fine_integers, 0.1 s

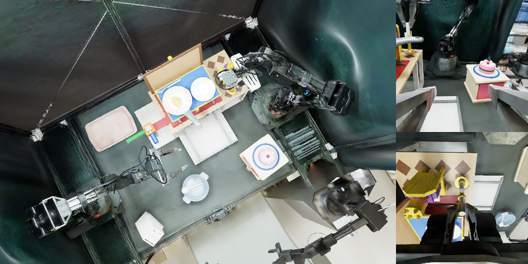R 130 -297 282, -1 35 -94, -100 -4 -1, 10. L -26 31 254, -12 -99 -10, -99 11 10, 62. Camera -109 9 1459, 12 -7 -99, -48 -88 0
13013,-29705,28232,-20624,19883,3699,1049,-2567,3120,25385,12406,-12720,9994,6240

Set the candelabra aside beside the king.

13037,-29895,27507,-20726,20116,3725,184,-2583,3112,25409,12409,-12705,9989,6240
